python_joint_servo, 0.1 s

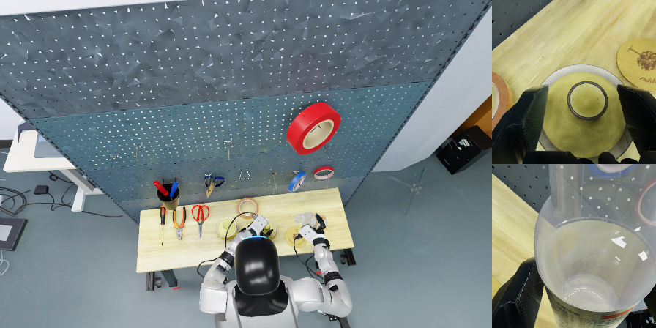R joints -2 -40 9 5 -3 -5 -5, 311 -247 144, 96 8 -27, 25 -70 67, 63. L joints -38 11 -34 14 -10 31 -16, 313 -61 86, 51 -65 -57, -78 -62 2, 56. Camera -92 25 1321, 51 -1 -86, -5 -100 -2
right.servo_j([-0.039, -0.696, 0.163, 0.084, -0.052, -0.087, -0.088])
right.gripper.move(0.063)
left.servo_j([-0.669, 0.188, -0.592, 0.247, -0.174, 0.541, -0.285])
left.gripper.move(0.056)

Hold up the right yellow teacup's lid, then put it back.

right.gripper.move(0.022)
left.servo_j([-0.669, 0.183, -0.597, 0.246, -0.172, 0.542, -0.282])
left.gripper.move(0.015)
